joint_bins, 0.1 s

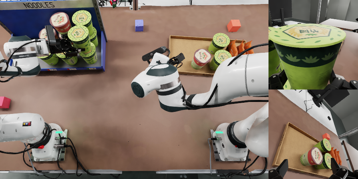R joints 50 5 20 -125 -58 94 78, 362 -186 278, 69 -55 -47, -5 -68 73, 90. L joints 4 -6 -6 -151 -97 116 137, 471 309 252, 32 -90 -30, -93 -36 9, 81. Camera -91 13 1034, 35 1 -94, 0 -100 -1

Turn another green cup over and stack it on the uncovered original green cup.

125 135 123 134 133 126 151 255 128 132 128 129 127 128 131 116
